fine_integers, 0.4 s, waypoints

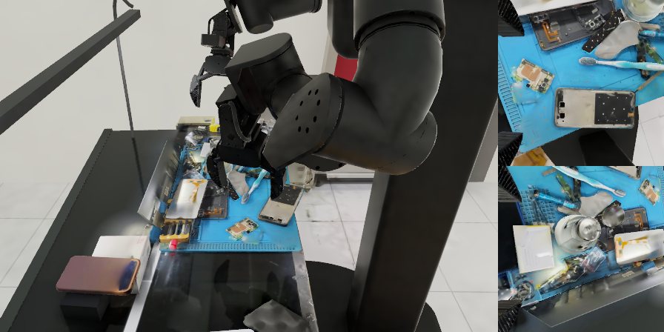R 298 -223 121, 7 46 -89, 99 -14 0, 105. L 175 128 105, -6 -20 -98, -97 26 0, 105. Camera 117 812 611, 7 -84 -54, -100 -9 0
29804,-22317,12105,-20993,-18220,-5186,10520,17512,12766,10518,18031,-23522,1890,10520

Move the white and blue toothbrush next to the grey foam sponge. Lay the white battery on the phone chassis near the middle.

29749,-21389,10165,-20626,-18734,-5070,10034,17213,10366,10080,17957,-23474,1977,6522
